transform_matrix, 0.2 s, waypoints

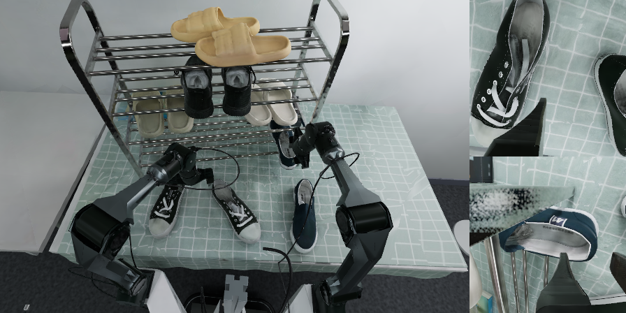R 426 -199 175, 32 8 -94, -92 -22 -33, 48. L 298 149 135, 14 -4 -99, 23 -97 7, 92. Camera -113 10 907, 57 1 -82, 5 -100 3
right matrix: 0.233 -0.917 0.323 0.426 -0.972 -0.219 0.082 -0.199 -0.005 -0.333 -0.943 0.175; gripper: 0.048
left matrix: 0.965 0.225 0.137 0.298 0.233 -0.972 -0.042 0.149 0.123 0.072 -0.990 0.135; gripper: 0.092

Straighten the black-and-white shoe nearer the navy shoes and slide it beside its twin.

right matrix: 0.233 -0.916 0.326 0.426 -0.972 -0.220 0.079 -0.200 0.000 -0.336 -0.942 0.175
left matrix: 0.922 0.356 0.152 0.301 0.367 -0.929 -0.047 0.107 0.125 0.099 -0.987 0.130
